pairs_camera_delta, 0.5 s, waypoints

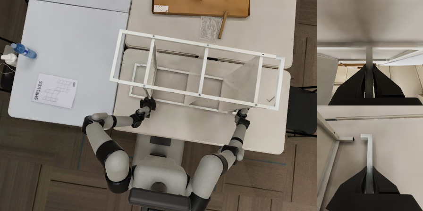R 560 -52 1287, 13 -67 73, 98 17 -2, 14. L -56 -57 1253, 14 -64 76, -98 -18 3, 15. Camera 1309, 0 -9 -100

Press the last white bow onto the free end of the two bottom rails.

R: position x=-9 y=-2 z=+5 rotation rx=-0.3 ry=-0.4 rz=+0.0 grip=-14 | L: position x=-2 y=-3 z=+1 rotation rx=-0.2 ry=-0.2 rz=+0.2 grip=-15
